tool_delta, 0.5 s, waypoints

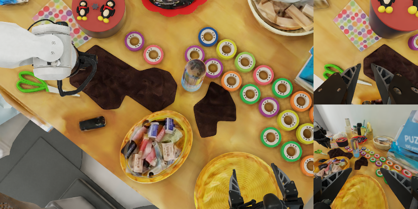R 206 1075 17, -14 55 83, 99 0 16, 82. L -213 1209 285, 0 99 14, 100 0 3, 28. Camera 1252, 0 99 15, 100 0 0

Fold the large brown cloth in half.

R500500500500500500500 L496495523500500501499
